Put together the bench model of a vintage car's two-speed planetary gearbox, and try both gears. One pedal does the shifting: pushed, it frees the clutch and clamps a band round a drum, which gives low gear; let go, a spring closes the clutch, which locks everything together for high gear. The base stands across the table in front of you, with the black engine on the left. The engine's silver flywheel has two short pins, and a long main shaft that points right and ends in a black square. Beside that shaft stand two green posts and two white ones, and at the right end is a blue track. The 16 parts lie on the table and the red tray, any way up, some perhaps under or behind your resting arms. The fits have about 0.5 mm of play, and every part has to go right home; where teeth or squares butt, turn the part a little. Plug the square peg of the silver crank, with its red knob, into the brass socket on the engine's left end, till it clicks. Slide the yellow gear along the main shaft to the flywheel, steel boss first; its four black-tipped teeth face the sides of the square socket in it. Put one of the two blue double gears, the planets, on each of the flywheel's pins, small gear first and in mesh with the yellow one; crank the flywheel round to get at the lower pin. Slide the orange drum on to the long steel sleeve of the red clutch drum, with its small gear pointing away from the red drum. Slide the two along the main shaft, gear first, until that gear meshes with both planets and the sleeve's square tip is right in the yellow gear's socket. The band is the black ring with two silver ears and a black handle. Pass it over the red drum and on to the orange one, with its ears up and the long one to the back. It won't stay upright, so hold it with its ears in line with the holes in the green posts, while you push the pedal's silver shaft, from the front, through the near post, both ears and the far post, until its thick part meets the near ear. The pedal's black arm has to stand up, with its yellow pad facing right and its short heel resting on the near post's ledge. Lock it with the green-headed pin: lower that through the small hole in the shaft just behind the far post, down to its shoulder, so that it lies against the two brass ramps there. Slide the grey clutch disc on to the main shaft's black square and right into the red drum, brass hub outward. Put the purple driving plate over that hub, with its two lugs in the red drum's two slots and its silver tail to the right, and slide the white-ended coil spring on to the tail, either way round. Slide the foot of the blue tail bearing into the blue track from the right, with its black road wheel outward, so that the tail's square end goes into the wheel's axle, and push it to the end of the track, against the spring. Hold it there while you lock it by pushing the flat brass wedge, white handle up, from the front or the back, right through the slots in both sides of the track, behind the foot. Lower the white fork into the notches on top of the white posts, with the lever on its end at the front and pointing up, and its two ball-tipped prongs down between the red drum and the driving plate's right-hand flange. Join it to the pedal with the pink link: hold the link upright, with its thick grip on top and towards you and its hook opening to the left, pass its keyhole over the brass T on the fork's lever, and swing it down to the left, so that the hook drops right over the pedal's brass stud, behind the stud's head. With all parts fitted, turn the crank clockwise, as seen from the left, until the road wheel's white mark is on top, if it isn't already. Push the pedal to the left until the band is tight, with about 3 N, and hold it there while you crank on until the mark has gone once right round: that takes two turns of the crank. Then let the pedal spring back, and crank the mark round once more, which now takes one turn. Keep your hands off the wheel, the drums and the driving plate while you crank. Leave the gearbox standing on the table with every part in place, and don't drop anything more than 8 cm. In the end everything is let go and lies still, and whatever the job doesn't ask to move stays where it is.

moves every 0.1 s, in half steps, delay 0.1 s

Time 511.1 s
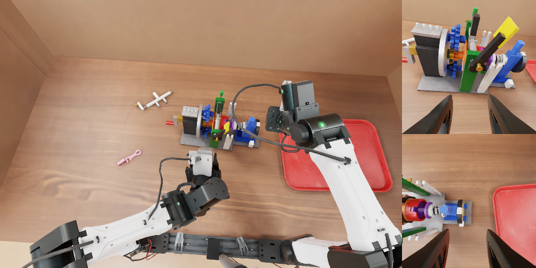C567 R560657333505583556599500490041 L509676309521541589597483485039

R500504500 L460500548486522545500
L474480552485528541500
L478468554485534537500
L474470554483538538500
L468474551481542536500
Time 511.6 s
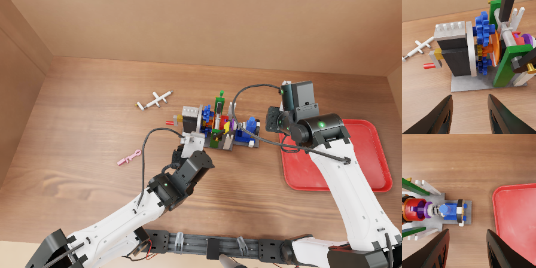C567 R560657332506583556599500490041 L496679318511558581597510480039

L464478547479544534500
L485480531486538523500
L484476529489542517500
L470474529487542515500
L462470531487540513500
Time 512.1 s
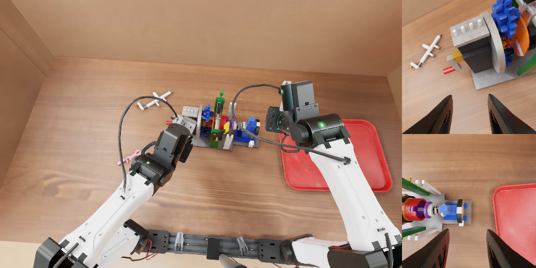C567 R560657332506583556599500490041 L483677326511571570590524462039

L469472543489542509500
L472478554487544507500
L469484563484544505500
L490484545492538503500
L496486552496534498500
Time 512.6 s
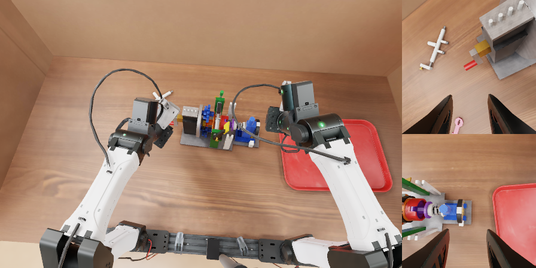C567 R560657332506583556599500490041 L470675334515581557580524445039

L495492563492532499500
L483498582490528499500
L493500561494524499500
L493504559496522496500
L489510563496520494500
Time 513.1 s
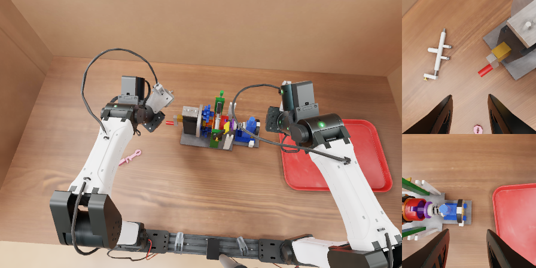C567 R560657332506583556599500490041 L465677345520586548573520435039

L480520578493520493500
L489520557493516493500
L488522553495516490500
L485524555497516488500
L473534566497516488500
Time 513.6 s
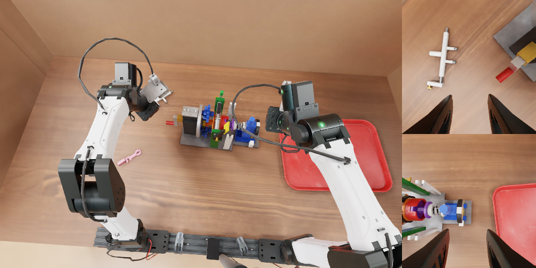C567 R560657332506583556599500490041 L459683356524588540568513428039

L482530548497514490500
L484534544497514488500
L480532546499516488500
L470542553499514486500
L477538540497512488500
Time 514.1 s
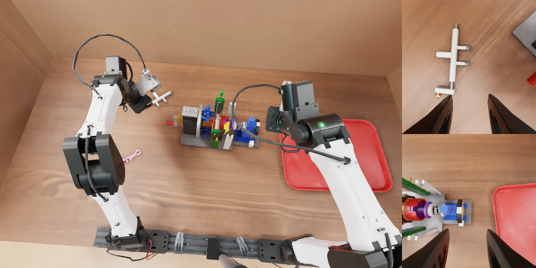C567 R560657332506583556599500490041 L452691366530589534565507425039

L485534531499512488500
L491524531503512488500
L490522529503510488500
L492524523501510488500
L496522518501508490500
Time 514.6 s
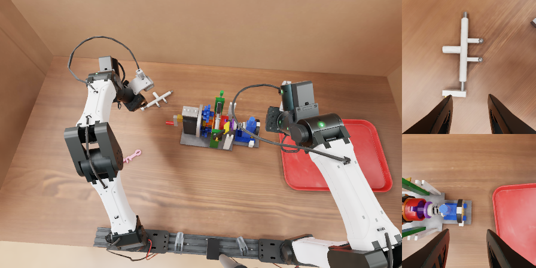C567 R560657332506583556599500490041 L446698370534589531563503422039

L500516518501508490500
L502514518501506490500
L500512518503506490500
L499514516501506492500
L499514516501506492500
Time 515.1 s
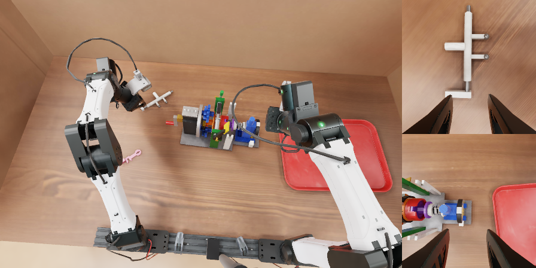C567 R560657332506583556599500490041 L443702372536588530562501421039

L501512514501506492500
L505508512501504492500
L507504509501504492500
L509502511503504492500
L509502509503504492500
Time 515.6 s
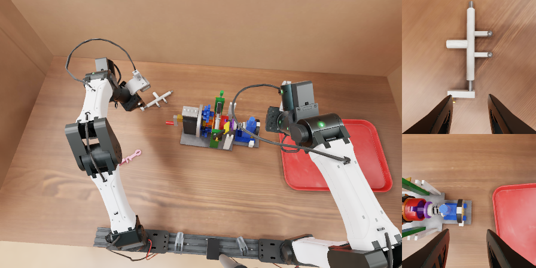C567 R560657332506583556599500490041 L442703373537588529561500421039

L509504509501504492500
L507504507501502494500
L504502504
hold
hold
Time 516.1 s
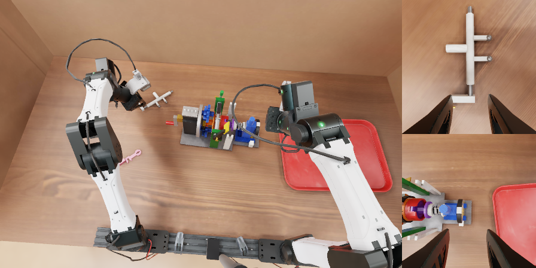C567 R560657332506583556599500490041 L443704374540587529560499420039

hold
hold
L510520499498502500500
L522540498494504501500
L522538498494504499500
L524544500494502499500
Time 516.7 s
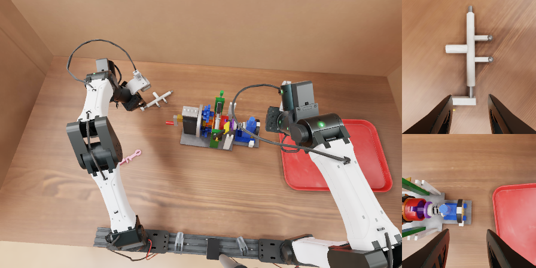C567 R560657332506583556599500490041 L443706374541587528560498420039

L531540505
L535536507
L534538503496502500500
L528536502
L522532500496498498500
